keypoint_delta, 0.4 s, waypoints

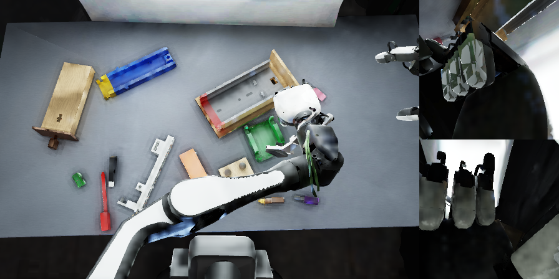R 367 662 319, -80 60 -8, 33 31 -89, 100, tips 33 135 69, 34 8 81, 25 72 4, 39 72 -9, 54 69 -26. L 234 827 312, 72 64 27, -36 1 93, 18, tips 31 -91 68, 31 -49 68, 17 -69 6, 32 -69 -7, 46 -70 -20. Camera 867, -2 96 29, 100 2 0

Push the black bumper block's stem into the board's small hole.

R500500500 L474469473528456504521445544
